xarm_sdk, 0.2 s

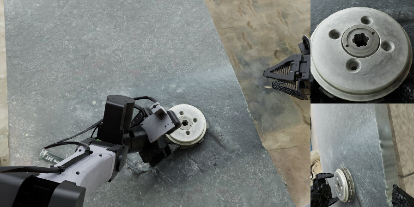R 356 -353 86, 47 68 -56, -19 -55 -82, 67. L 312 -70 15, 15 -76 -63, -98 -21 3, 82. Camera 95 21 700, 40 -11 -91, -26 -96 0
right.set_servo_cartesian([356.2, -352.8, 85.6, -124.7, -7.4, -29.6])
right.set_gripper_position(605)
left.set_servo_cartesian([311.6, -70.1, 15.0, 177.1, -50.7, -75.4])
left.set_gripper_position(738)

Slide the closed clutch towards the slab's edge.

right.set_servo_cartesian([366.6, -355.0, 75.1, -115.0, -4.4, -31.1])
right.set_gripper_position(594)
left.set_servo_cartesian([340.1, -110.3, 16.9, 178.6, -51.3, -73.1])
left.set_gripper_position(732)
